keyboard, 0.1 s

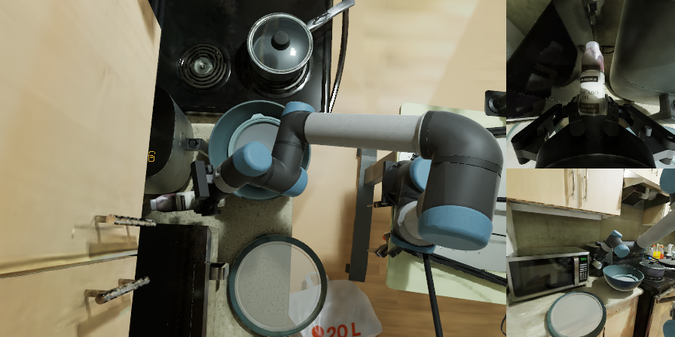R -154 1148 101, -54 80 -25, -18 18 97, 48. Camera 1325, 0 99 16, 100 0 0

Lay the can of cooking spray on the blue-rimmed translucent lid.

> d17 r10 e4 x40
